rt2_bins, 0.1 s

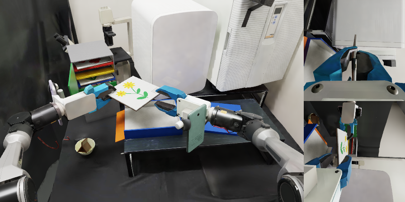R 376 -62 301, 63 78 -4, 1 4 100, 43. L 451 98 289, 65 -76 -4, 4 -3 100, 5. Camera -219 32 744, 79 -9 -61, -12 -99 -1

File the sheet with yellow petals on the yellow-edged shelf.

0 132 132 127 128 128 129 173 128 128 127 128 128 128 255
